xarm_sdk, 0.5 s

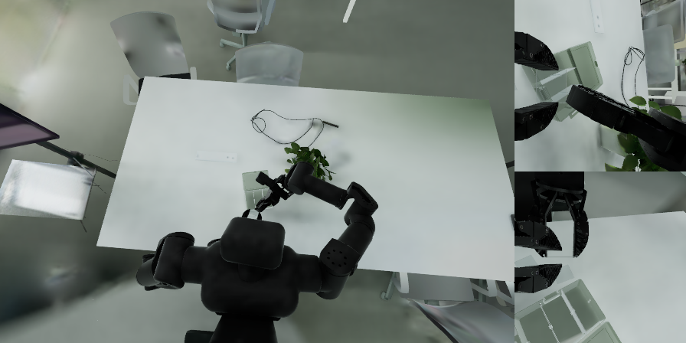R 249 -5 179, -35 52 -78, 82 -22 -52, 20. L 221 17 145, 82 -22 -53, -26 -97 0, 47. Camera 67 -8 1360, 31 2 -95, 7 -100 0
right.set_servo_cartesian([249.4, -5.0, 178.9, -146.2, -20.3, 61.8])
right.set_gripper_position(161)
left.set_servo_cartesian([221.5, 17.1, 145.0, -180.0, -58.1, -15.1])
left.set_gripper_position(382)

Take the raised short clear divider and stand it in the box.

right.set_servo_cartesian([236.7, 11.5, 158.0, -145.7, -20.2, 61.7])
right.set_gripper_position(0)
left.set_gripper_position(297)
